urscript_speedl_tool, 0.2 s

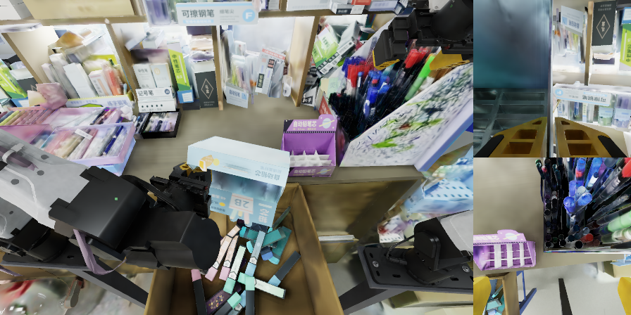R 332 172 415, 3 86 51, 100 0 -7, 94. L -79 312 274, 29 16 95, -96 -1 29, 3. Camera 499, -2 72 69, 100 2 0

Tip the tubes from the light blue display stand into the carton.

speedl(in_tool([0.000, 0.000, 0.000, 0.00, 0.00, 0.00]), a=5) # right
rq_move(0) # right
speedl(in_tool([-0.005, 0.000, -0.002, -0.01, 0.00, 0.01]), a=5) # left
rq_move(252) # left
